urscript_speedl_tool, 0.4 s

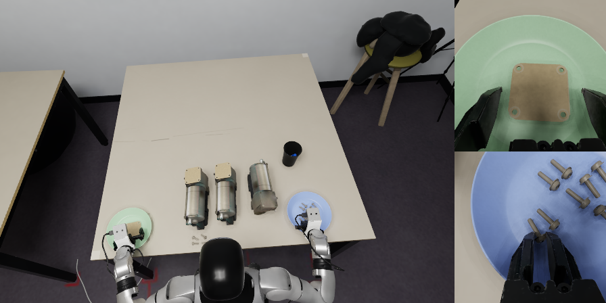R 302 1156 351, -5 77 64, 100 1 7, 11. L -419 1137 310, -18 63 75, 97 -1 25, 81. Camera 1174, -2 85 52, 100 2 0

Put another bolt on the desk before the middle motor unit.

speedl(in_tool([0.060, -0.004, -0.074, 0.00, -0.01, 0.00]), a=5) # right
rq_move(255) # right
speedl(in_tool([0.000, 0.000, 0.000, 0.00, 0.00, 0.00]), a=5) # left
rq_move(0) # left
